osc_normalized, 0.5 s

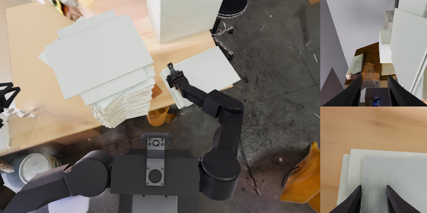R 567 -67 44, 62 26 -74, 49 -87 11, 31. L 256 481 565, 56 -83 0, 0 0 -100, 34. Camera 0 -14 1223, 30 1 -95, 3 -100 0

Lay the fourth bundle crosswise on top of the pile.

[-0.101, -0.345, 0.027, 0.004, -0.010, 0.001, 0.36, 0.000, 0.000, 0.000, 0.000, 0.000, 0.000, 0.30]
